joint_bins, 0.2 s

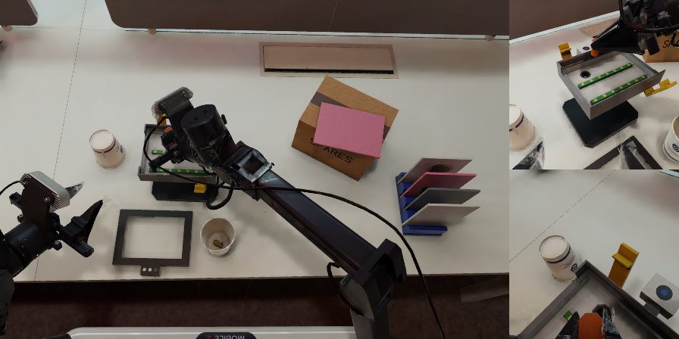R joints 45 116 107 -25 -1 7, 419 108 215, 57 59 -57, 65 -75 -13, 17. L joints 11 43 48 -32 41 19, 279 229 251, 76 -54 -36, -57 -82 3, 49. Camera 8 -11 957, 41 -6 -91, -2 -100 6

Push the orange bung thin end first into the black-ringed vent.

129 146 156 107 134 117 6 127 127 128 129 127 128 146
